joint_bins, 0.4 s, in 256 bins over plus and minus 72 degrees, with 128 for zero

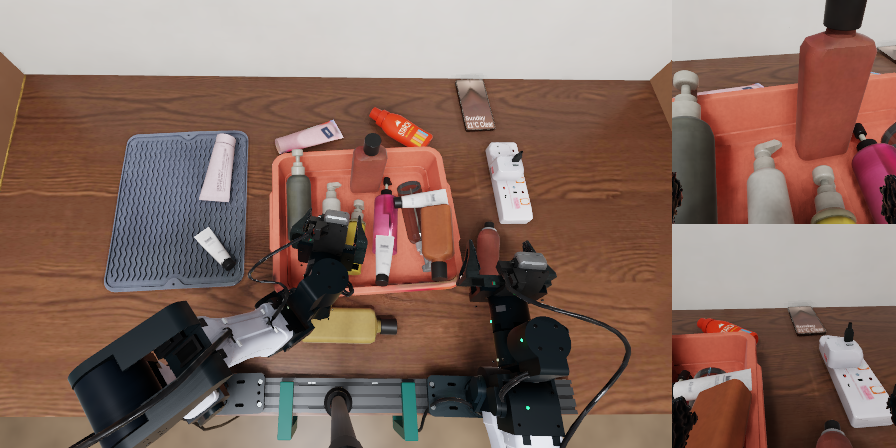R joints 0 2 2 -5 1 -1, 243 -258 203, 99 -4 -10, -4 -100 5, 93. L joints -54 93 25 49 -39 -12, 316 24 140, 95 -18 -24, -19 -98 0, 93. Camera 53 30 802, 36 -1 -93, 1 -100 2

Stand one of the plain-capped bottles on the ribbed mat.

128 128 128 128 128 128 255 122 158 167 116 108 124 255
